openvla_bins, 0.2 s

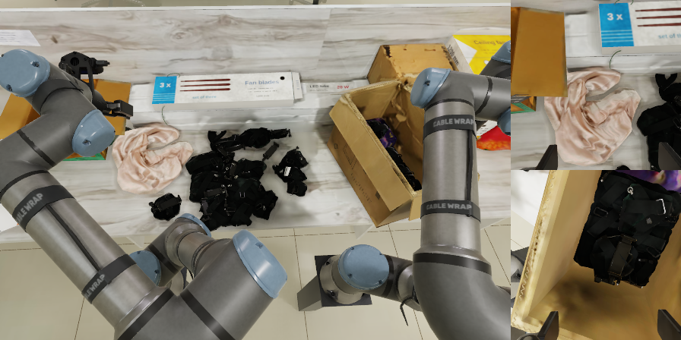R 499 -41 802, -3 59 81, 77 -50 40, 88. L -385 -145 774, -2 5 100, 100 -2 2, 88. Camera 1007, 2 -50 -87

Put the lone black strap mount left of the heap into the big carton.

144 141 122 127 136 142 255 128 128 128 128 128 128 255
